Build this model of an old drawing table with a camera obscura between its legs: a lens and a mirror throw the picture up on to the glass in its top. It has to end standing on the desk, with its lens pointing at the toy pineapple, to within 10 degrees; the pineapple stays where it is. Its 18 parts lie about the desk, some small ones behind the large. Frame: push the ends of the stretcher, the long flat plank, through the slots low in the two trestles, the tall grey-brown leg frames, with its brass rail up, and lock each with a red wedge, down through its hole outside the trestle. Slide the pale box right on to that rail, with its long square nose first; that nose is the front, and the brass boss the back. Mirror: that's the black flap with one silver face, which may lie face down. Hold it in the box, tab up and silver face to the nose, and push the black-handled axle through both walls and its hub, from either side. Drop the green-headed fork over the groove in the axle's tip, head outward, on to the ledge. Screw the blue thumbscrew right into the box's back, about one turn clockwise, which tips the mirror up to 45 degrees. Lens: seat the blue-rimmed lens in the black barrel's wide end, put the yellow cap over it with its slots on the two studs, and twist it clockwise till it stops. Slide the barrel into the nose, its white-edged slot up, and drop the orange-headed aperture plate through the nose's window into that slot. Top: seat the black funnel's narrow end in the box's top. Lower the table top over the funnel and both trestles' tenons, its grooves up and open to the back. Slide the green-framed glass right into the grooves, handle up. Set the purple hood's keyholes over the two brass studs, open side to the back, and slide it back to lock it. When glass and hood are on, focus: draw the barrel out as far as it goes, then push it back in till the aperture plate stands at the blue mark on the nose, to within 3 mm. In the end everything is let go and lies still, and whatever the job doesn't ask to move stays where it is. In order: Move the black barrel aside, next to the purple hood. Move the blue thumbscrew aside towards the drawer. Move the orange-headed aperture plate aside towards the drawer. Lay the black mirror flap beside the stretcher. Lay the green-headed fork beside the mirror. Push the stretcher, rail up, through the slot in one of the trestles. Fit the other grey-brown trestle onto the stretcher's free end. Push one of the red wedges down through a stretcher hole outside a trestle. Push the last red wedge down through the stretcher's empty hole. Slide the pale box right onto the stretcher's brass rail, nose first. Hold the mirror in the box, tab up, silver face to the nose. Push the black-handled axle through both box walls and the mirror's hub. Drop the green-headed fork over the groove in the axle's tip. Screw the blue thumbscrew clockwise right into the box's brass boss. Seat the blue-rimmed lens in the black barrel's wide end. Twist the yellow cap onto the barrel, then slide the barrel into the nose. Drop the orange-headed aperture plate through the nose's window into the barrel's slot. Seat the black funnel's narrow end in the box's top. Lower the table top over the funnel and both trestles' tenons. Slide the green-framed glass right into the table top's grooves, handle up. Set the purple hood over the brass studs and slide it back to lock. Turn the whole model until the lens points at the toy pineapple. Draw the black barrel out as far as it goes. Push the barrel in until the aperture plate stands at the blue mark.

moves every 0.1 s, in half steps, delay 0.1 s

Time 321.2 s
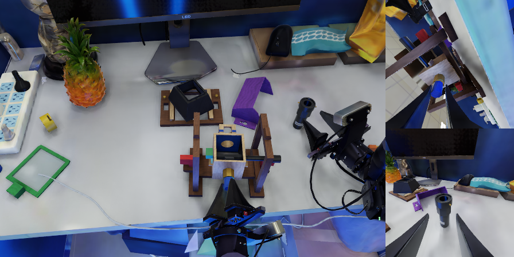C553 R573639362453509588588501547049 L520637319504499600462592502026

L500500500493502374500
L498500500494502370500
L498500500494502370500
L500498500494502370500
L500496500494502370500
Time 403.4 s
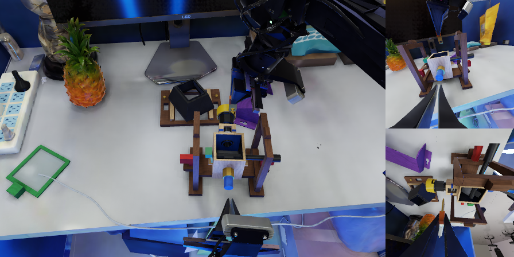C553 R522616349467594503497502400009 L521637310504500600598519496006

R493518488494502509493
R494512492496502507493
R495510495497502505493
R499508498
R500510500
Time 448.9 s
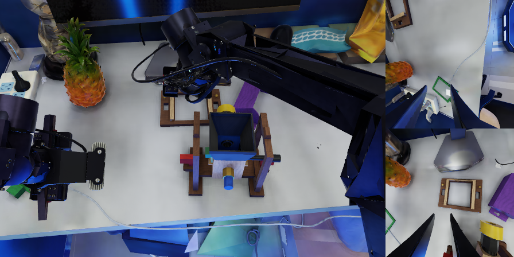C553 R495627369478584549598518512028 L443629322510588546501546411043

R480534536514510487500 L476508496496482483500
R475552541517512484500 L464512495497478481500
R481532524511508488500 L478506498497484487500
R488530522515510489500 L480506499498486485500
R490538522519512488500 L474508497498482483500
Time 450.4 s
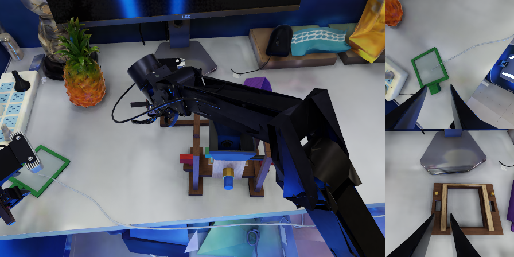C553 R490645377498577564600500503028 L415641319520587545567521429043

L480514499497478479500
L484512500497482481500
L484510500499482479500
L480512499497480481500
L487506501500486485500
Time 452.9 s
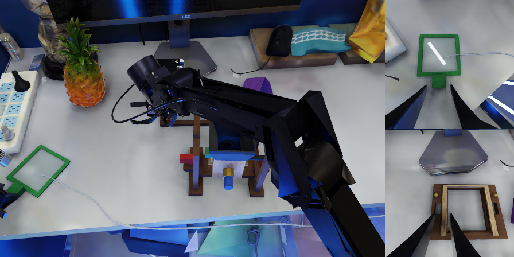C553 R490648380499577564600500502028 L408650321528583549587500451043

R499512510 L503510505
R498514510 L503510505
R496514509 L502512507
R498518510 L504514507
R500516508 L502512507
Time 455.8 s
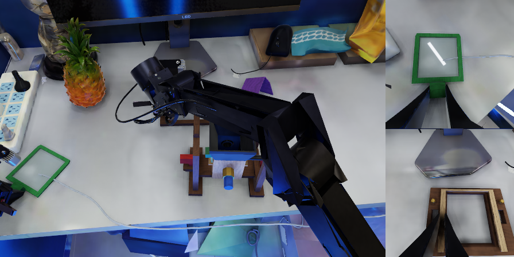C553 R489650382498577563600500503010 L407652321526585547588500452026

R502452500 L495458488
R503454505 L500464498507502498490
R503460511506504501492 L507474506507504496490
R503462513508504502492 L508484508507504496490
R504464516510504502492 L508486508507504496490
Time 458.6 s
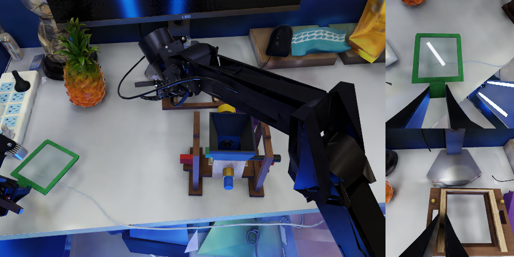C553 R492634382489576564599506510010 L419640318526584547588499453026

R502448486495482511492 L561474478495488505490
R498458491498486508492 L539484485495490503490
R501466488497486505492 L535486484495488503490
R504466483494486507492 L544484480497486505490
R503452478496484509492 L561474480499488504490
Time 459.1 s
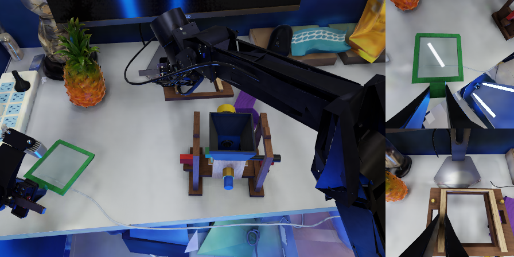C553 R494621380478576562597513520010 L435633313523585547591500457026

R502462486498486508492 L536484487500490502490
R502466484497488505492 L532484488500486502490
R505468479494486507491 L541482484499486504490
R508454475496486507491 L558472482501486502490
R502464482498488508492 L534484488501488502490
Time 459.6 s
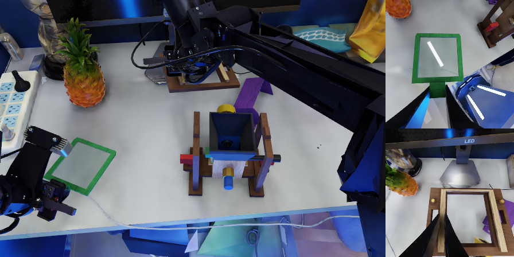C553 R496611377470574560595517526010 L447627310521584549592499462026

R503470478497490505492 L532484489501486502490
R505472470493488504491 L540480488502484500490
R507458465494488507492 L558472484504486499490
R503468474497490505492 L535478492506486501490
R505472464495492503492 L506490501503488503490
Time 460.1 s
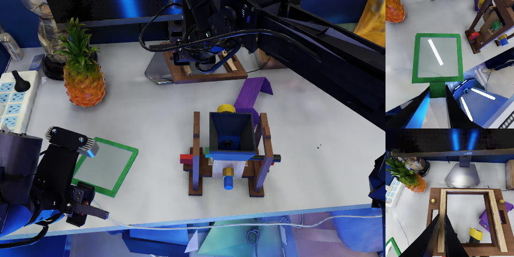C553 R498601372464573558593521531010 L460622306521583552594497467026

R511472449493494502491 L488500507503490505490
R510470451493496502492 L488500507501494504490
R508476444495502503492 L488500507503494505490
R513496433492506498492 L488502507503496505490
R512502443493508496491 L490502508503496505490
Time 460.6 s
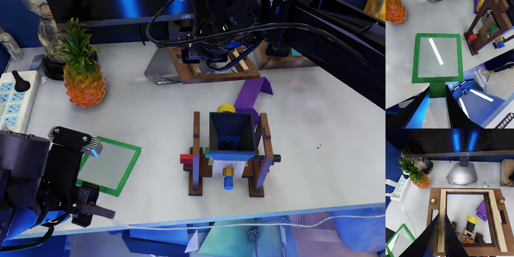C553 R503595360466575556593521529010 L459621306519583552595498469026

R514510446496514493492 L492502506
R518526438495520488492 L495502505
R512528445496518491492 L497502503
R512532452499522489492
R513536456501524488492
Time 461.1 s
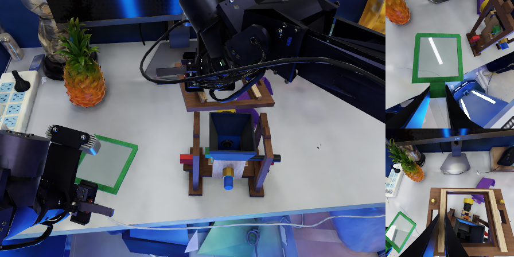C553 R507598347479578559598514517010 L458621307517583553595500470026

R511536457501522488492
R506522475500514494491
R507520481501512494492
R505522481502512492492
R502524478502510492492
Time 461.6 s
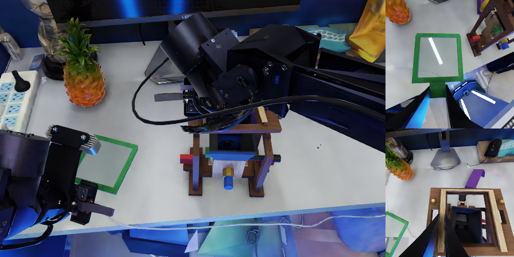C553 R508603340492577563600507505010 L458621307517583553596500470026

R502522482502510492492
R505520487502508492491
R503516488501508494492
R503516488500506494492
R503516486500506494491
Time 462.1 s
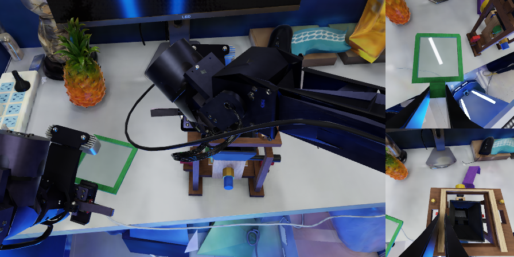C553 R508605336498576565600503499010 L458621307517583553596500470026

R505520487500506494492
R504516491500504494492
R503510497
R502508499
R502508499
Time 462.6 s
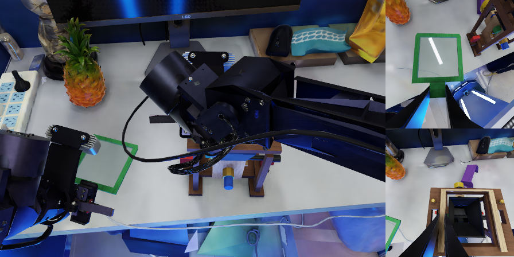C553 R509607335500575566600502497010 L458621307517583553596500470026

R502508499
R502508499
R500506500
R500504500
hold
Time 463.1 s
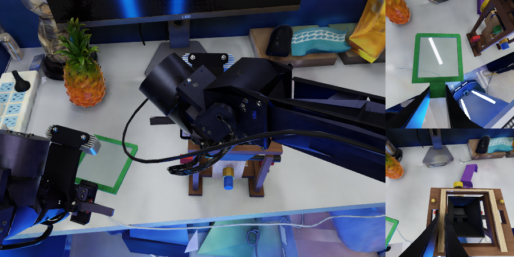C553 R509608335502576565600500497010 L458621307517583553596500470026

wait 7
R500504500
R500510500
R500514500
R500514500
R498508501
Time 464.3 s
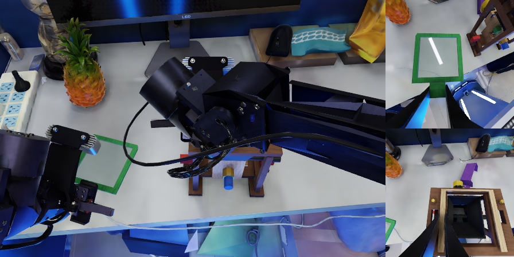C553 R509610335502576565600500497010 L458621307517583553596500470026

hold
hold
hold
hold
hold
hold
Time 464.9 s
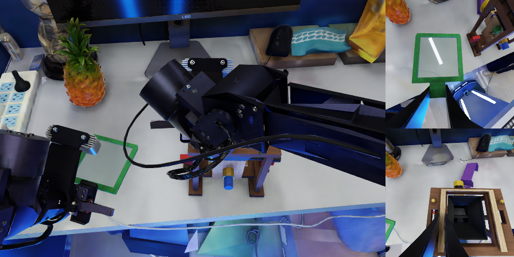C553 R509610335502576565600500497010 L458621307517583553596500470026

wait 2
R502504500
R502506500
R502508500
R501506502
R500506502
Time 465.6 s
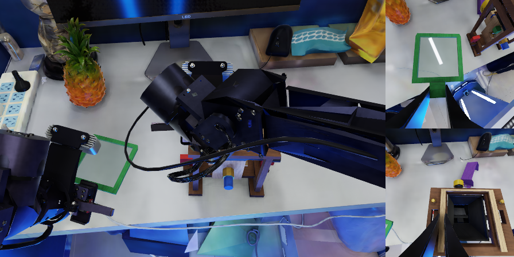C553 R509611335502576565600500497010 L458621307517583553596500470026

R500506502
R500510500
R502510500
R500508500
R499506498
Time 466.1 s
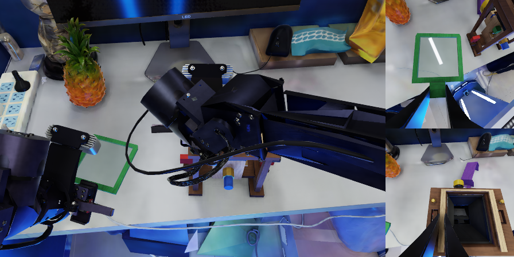C553 R509613335502575566600500497010 L458621307517583553596500470026

R499504498
hold
hold
R499504498
hold
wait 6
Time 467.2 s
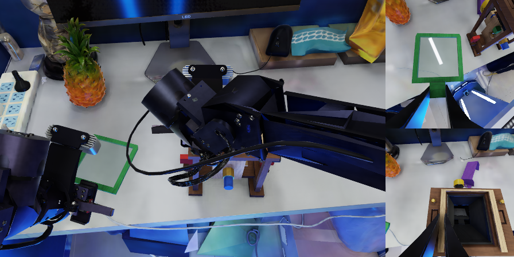C553 R509613335502576565600501497010 L458621307517583553596500470026

hold
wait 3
R498500500500500500514
R500500500500500500510
R500500500500500500507
R503494503
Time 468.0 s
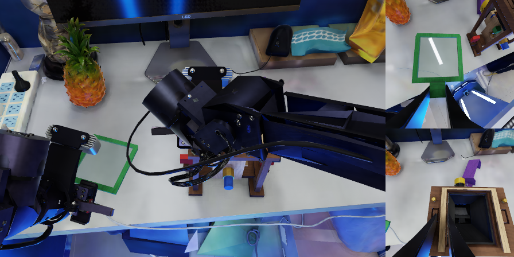C553 R509614334500577564600501498019 L458621307517583553596500470026

R503494503
R503494503
R506470485
R506448467
R504452470
R520456501
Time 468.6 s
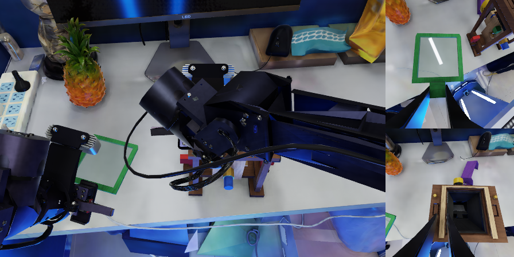C553 R509607330501576565600501498019 L458621307517583553596500470026

R537456526
R539448533
R537450532
R539454533
R542452538
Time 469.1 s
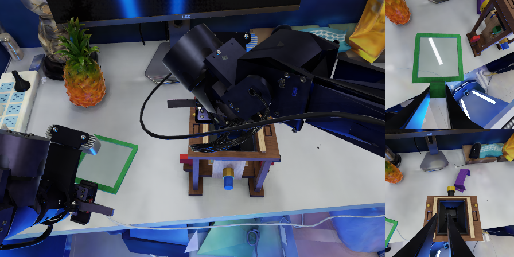C553 R519596339503575566600500496019 L458621307517583553596500470026

R525466523
R522466520496496499500
R527458525496494499500
R535454534496494499500
R521458522490482499500
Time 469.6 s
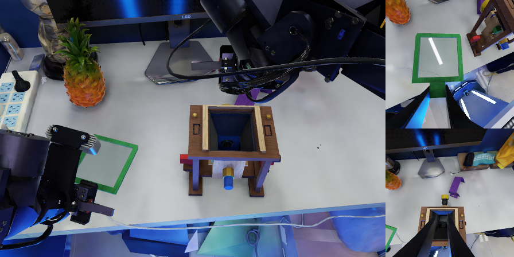C553 R528585347502576565600500497019 L458621307517583553596500470026

R510460511482470498500
R505474505480464497500 L520478493496494499490
R507492504482464498500 L538458487492490498490
R503502503485470500500 L543454484492490498490
R504510509487468503500 L544468480490488499490
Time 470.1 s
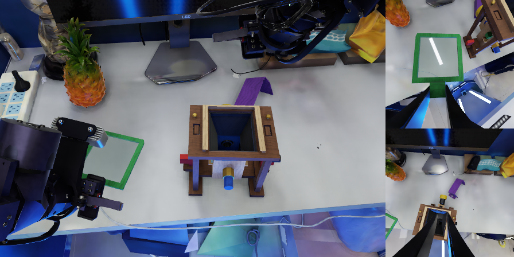C553 R530581349491583555599499517019 L465614306516583553596498473026

R507518514489466503500 L551474478489488501490
R507522512491470504500 L551476478491490502490
R507530514494468507500 L553480478495490503490
R507538520496466509500 L557482479495488503490
R507534520498468510500 L554486481496490501490
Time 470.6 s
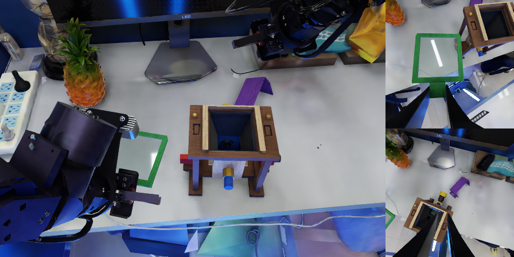C553 R535588353477587545592504539019 L480608302513586549598498479026

R509540523501468511500 L552486480498490501490
R508554525503464513500 L557488479499488504490
R508550525503468513500 L554490481499490504490
R506546526507468514500 L552496480499490504490
R506556524509468515500 L550496482499488504490
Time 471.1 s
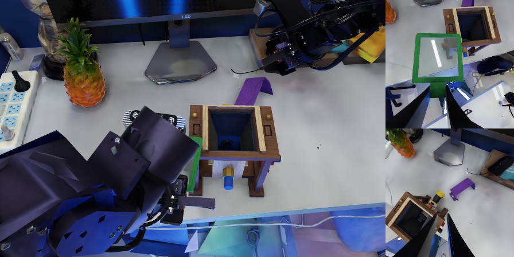C553 R540600358464585539582509556019 L493605298510586549599498484026

R506560524509468515500 L554498481501490504490
R508560525511470515500 L554502483501490502490
R504558524512468518500 L554504483503490505490
R505560522514470518500 L554506483503490505490
R503562521516470518500 L548512483505490503490
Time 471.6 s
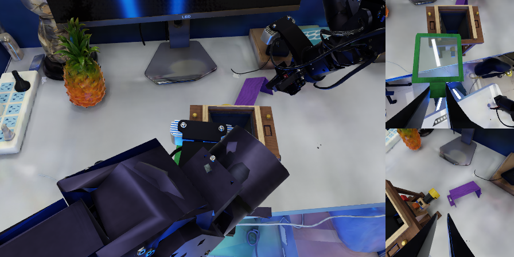C553 R544617363450580534568512572019 L509605294507586550599498488026

R501562521518470519500 L543518486507488504490
R501556519518472519500 L539518491508488502490
R500554515520474518500 L531520493508490502490
R497548512522476518500 L520520495508492502490
R495542511520478518500 L517516498510492502490
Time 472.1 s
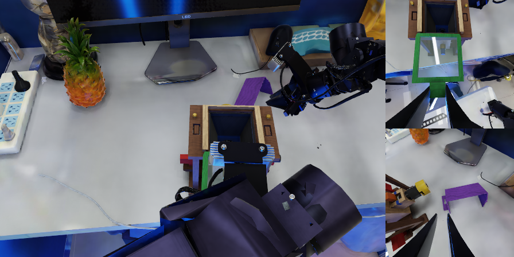C553 R547633366437570533554509584019 L520610291505585553600498494026

R494524509515482514500 L510512501508494502490
R493518504513486514500 L500506502505496503490
R490516499513486514500 L495500505505496503490
R490516499511488513500 L491500502503498505490
R492510500511490513500 L493500502
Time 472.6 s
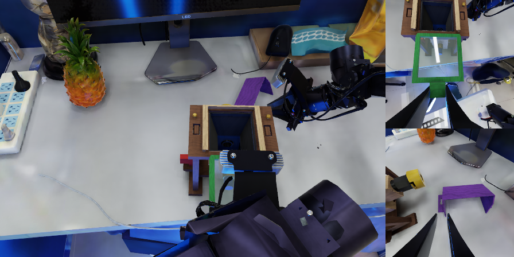C553 R548640368430564533546505589019 L522612291504583555600498496026

R492506500510490511500 L493498502
R492506500508490510500 L494498500
R490506498508490510500 L494500500
R492506498507490512500 L496500501
R492502498506492510500
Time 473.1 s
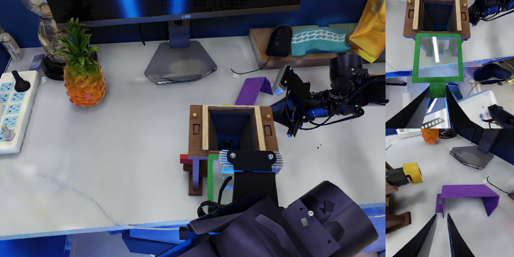C553 R548644368427559533542501591019 L521612291503583556600499496026

R493498496504494509500
R491492496504496507500
R491492496502496507500
R491490496500496506500
R492490498500496506500
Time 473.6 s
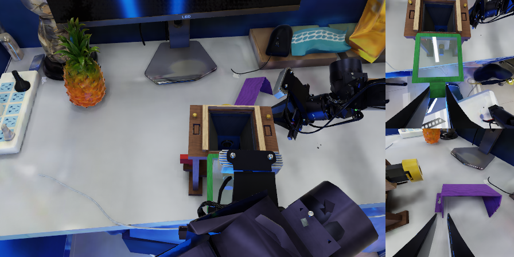C553 R547644368425558533541501591019 L521612291503583556600500496026

R492492498500498506500
R494496499
hold
hold
hold
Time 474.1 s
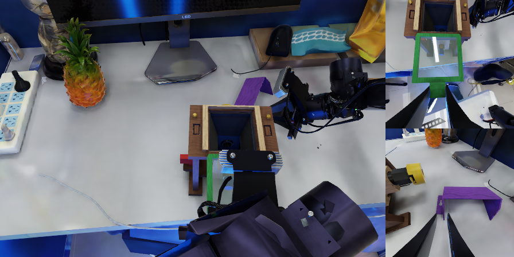C553 R547644368424556532540501592019 L521612291502583556600500496026

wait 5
L500502502
L499504506
L498506508
L499506510502498499490
L502504507
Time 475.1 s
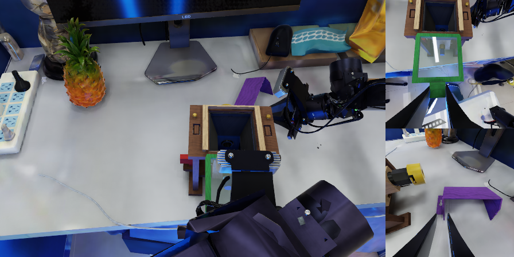C553 R547644368424556532540501592019 L520613291502583556600500497026

L503500505
hold
hold
hold
hold
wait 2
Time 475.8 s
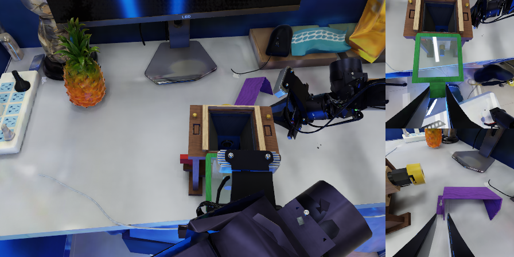C553 R547644368424556532540501592019 L521613292502582556600500497026

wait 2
L500502502
L501504502
L500504506
L500502508
L499500510
L501500511
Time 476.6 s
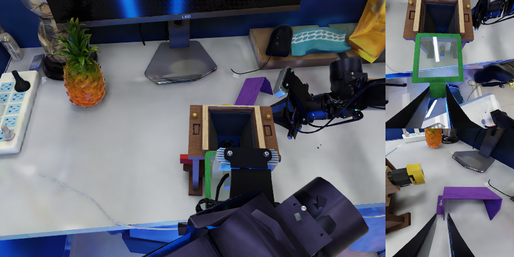C553 R547644368424556532540501592019 L520614294501582557600500498026

L503500511
L503500511
L501500511
L499498510
L500498506
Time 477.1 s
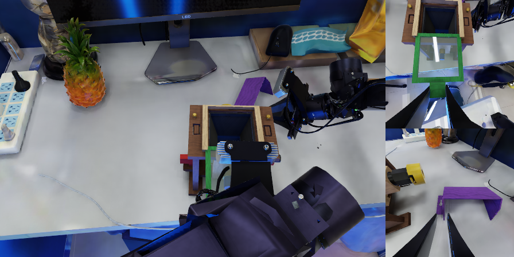C553 R547644368424556532540501592019 L521614296502582557600500497026

hold
hold
hold
hold
hold
hold
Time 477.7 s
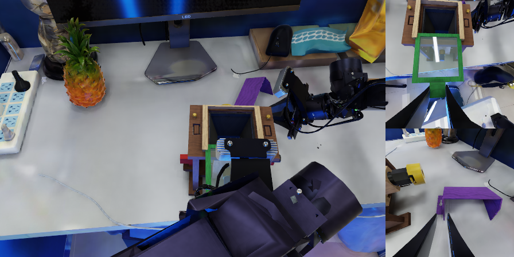C553 R547644368424556532540501592019 L521614297502582557600500497026

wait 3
L501500504
L499500510
L499500518
L499500520
L500500525
L501500529
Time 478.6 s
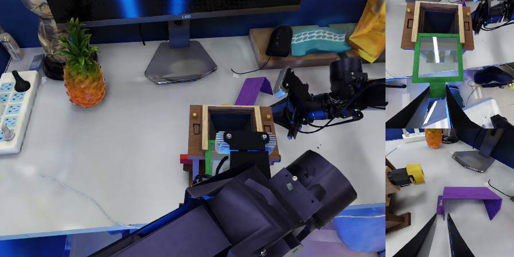C553 R547644368424556532540501592019 L521613300502583556600499497026

L500500531
L501500529
L499500529
L499500529
L501500529
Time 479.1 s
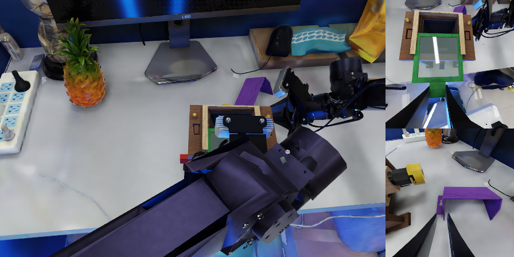C553 R547644368424556532540501592019 L521613307502583556600499497026

L501500529
L499500527
L500500523
L499500518
L500500516
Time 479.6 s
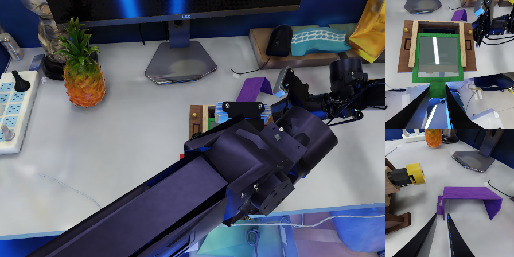C553 R547644368424556532540501592019 L521613313502583556600499497026

L500500516
L499500518
L500500515
L500500508
hold
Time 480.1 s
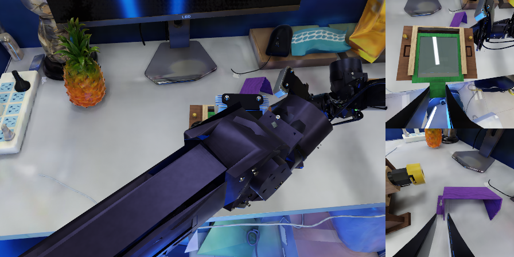C553 R547644368424556532540501592019 L521613316502583556600499497026

hold
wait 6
L499498504
L500500508
L499500510
L500500508
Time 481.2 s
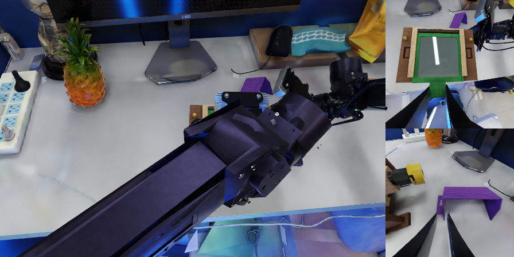C553 R547644368424556532540501592019 L521613317502583556600499497026

L500500508
L500500508
L499500506
hold
hold
